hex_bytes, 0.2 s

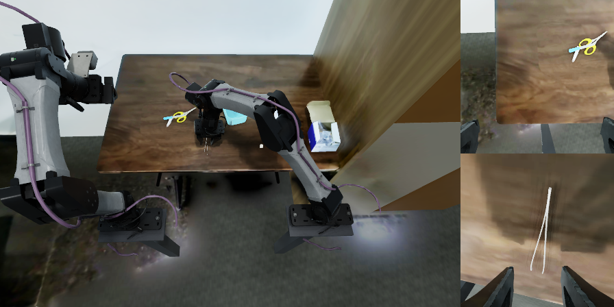R -83 829 480, -17 96 -20, 98 20 10, 35. L -362 546 463, 1 88 48, 100 -2 2, 90. Camera 867, 1 89 46, 100 -1 0

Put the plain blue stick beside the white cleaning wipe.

94789D5AD7FA92A505A7F800800800800800800000
